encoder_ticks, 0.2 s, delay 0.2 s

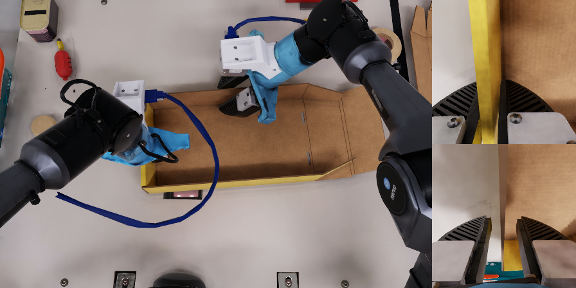R joints 12 125 -93 42 67 -99, 394 -43 187, -10 60 -79, -99 -9 6, 29. L joints -35 103 -67 1 55 -40, 283 98 174, 8 -3 -100, 7 -100 3, 14. Camera 122 -29 834, 27 1 -96, 0 -100 -1
2187,3470,985,2524,2812,916,29,1646,3216,1289,2064,2671,1595,14

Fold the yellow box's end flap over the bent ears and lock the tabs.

2184,3458,975,2536,2821,909,30,1649,3218,1297,2072,2686,1606,0
